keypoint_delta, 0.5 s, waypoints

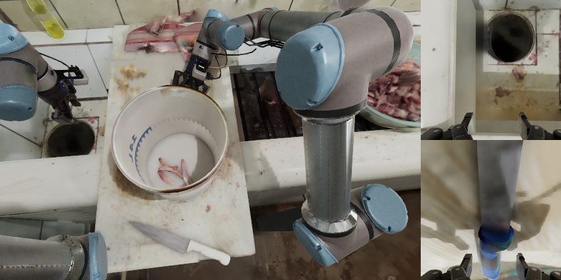R -66 731 455, -38 66 -64, 86 -1 -51, 60. L -414 673 365, 0 100 0, -9 0 100, 61. Camera 758, 5 92 38, 100 -5 0

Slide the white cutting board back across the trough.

R576406509497516526498515511 L532590493500500496499500505
